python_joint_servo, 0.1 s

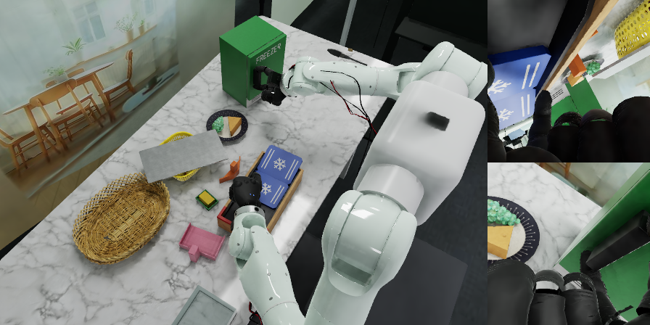R joints -77 -46 61 -103 109 -9 -66, 535 -292 164, 99 -16 4, -4 0 100, 63, tips -16 -103 204, -11 -182 195, -10 -130 105, 7 -131 92, 23 -123 99. L joints 98 -50 -55 -105 95 -11 16, 340 42 69, 21 -37 -91, 68 -61 41, 57, tips -43 109 208, -43 183 193, -21 130 100, -12 126 86, 11 123 92. Camera 24 545 1079, 32 -48 -82, -83 -55 0
right.servo_j([-1.349, -0.795, 1.064, -1.801, 1.901, -0.158, -1.152])
right.gripper.move(0.063)
right.move_thumb(-0.016, -0.103, 0.204)
right.move_index(-0.011, -0.182, 0.195)
right.move_middle(-0.010, -0.130, 0.105)
right.move_ring(0.007, -0.131, 0.092)
right.move_little(0.023, -0.123, 0.099)
left.servo_j([1.712, -0.864, -0.962, -1.826, 1.658, -0.199, 0.273])
left.gripper.move(0.057)
left.move_thumb(-0.043, 0.109, 0.208)
left.move_index(-0.043, 0.183, 0.193)
left.move_middle(-0.021, 0.130, 0.100)
left.move_ring(-0.012, 0.126, 0.086)
left.move_little(0.011, 0.123, 0.092)

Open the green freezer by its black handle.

right.servo_j([-1.398, -0.758, 1.079, -1.856, 1.912, -0.166, -1.144])
right.gripper.move(0.039)
left.gripper.move(0.059)
left.move_thumb(-0.042, 0.108, 0.208)
